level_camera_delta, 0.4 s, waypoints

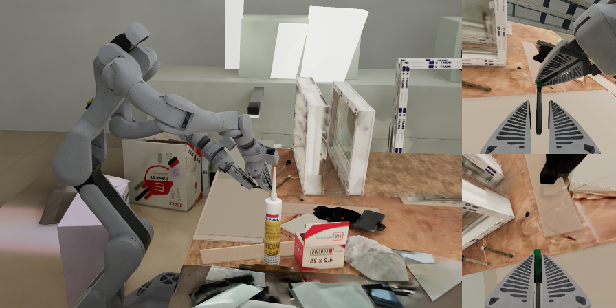R 146 775 1743, 36 87 35, -33 47 -82, 11. L 77 780 1777, 72 54 -43, -36 -24 -90, 36. Camera 840, 0 34 94, 100 0 0

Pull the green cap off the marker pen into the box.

R500500500500500500493 L500500500500501500478
